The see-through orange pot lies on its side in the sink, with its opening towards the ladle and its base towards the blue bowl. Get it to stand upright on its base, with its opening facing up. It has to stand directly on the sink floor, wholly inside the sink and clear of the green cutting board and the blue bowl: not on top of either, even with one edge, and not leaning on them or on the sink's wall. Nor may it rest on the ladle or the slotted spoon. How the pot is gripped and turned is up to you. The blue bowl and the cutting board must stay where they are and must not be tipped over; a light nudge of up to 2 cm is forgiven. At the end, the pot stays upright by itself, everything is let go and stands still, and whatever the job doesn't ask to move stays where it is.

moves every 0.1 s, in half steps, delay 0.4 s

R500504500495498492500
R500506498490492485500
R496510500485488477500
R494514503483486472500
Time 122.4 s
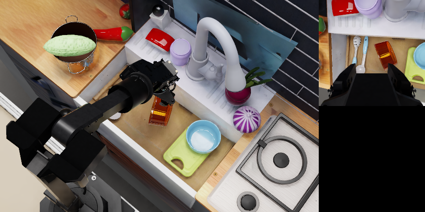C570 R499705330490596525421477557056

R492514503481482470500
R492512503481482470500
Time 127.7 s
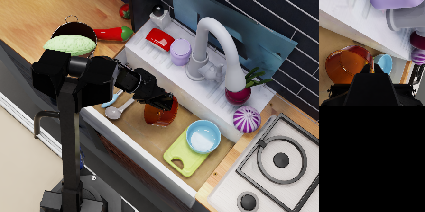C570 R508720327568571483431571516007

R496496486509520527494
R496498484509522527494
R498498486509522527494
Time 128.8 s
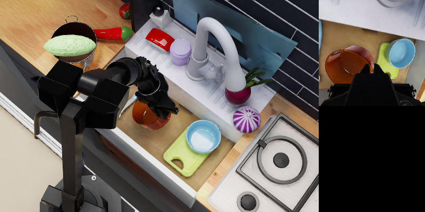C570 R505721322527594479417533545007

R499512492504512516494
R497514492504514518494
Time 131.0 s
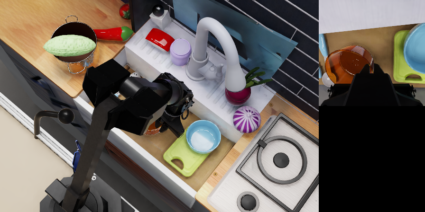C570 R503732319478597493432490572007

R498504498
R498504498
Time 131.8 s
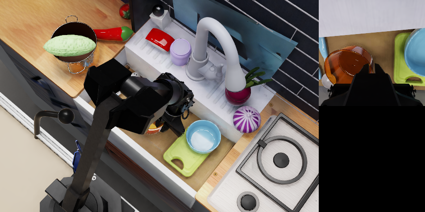C570 R504732320479598494431490572014

hold
R502488500
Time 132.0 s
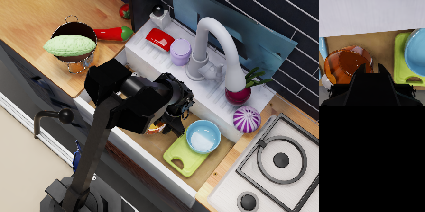C570 R504733319479598494431490572021

R502476502
R506456503502502500507
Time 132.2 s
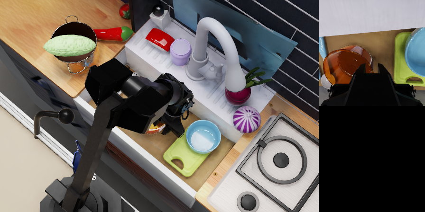C570 R504733319478597493431490572021

R509438505502502498507
R511430505502502498527
R510428503502502498524
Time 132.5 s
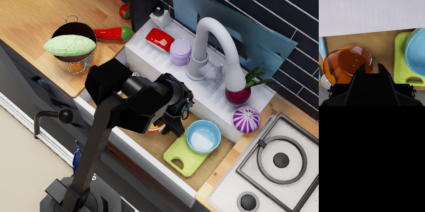C570 R504732319479597494431490572021

R510438503502500498520
R508450503502502498508
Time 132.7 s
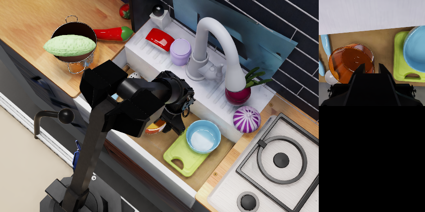C570 R504728320478597494431489572025

R506474499
R504490498
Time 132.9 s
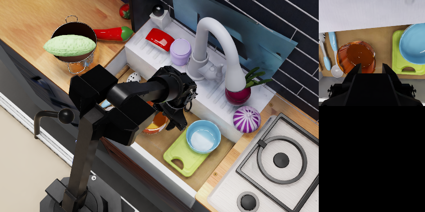C570 R505721320478597495431488572042

R502496498
R500494498
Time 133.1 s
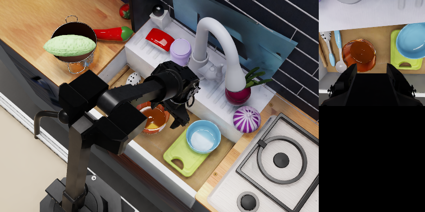C570 R505716321478597495431488571054

R500496498
hold
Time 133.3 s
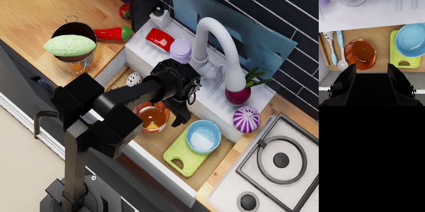C570 R506714321479598496431488572055

hold
hold
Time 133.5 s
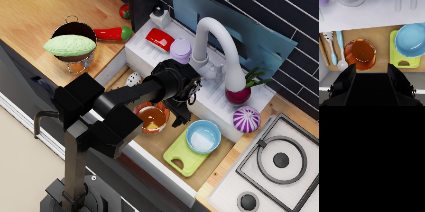C570 R506714321479598496431488572055

hold
hold
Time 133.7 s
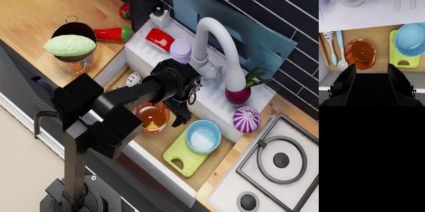C570 R506714321479598496432488572055

hold
hold
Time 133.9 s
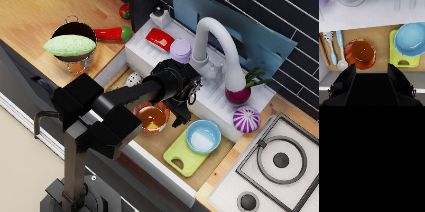C570 R506714321479598496432488572055

hold
hold
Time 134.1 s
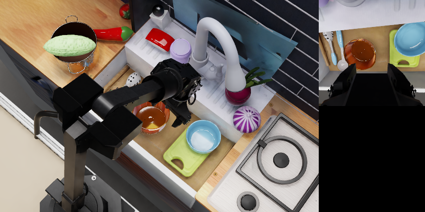C570 R506714321479598496432488572055

hold
hold
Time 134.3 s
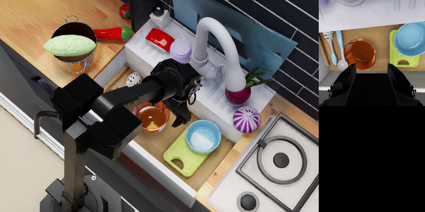C570 R506714321479598496432488572055

hold
hold
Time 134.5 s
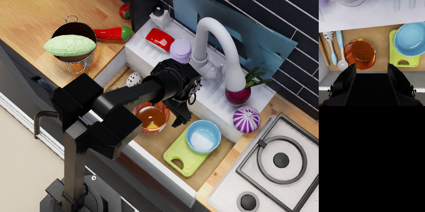C570 R506714321479598496432488572055

done
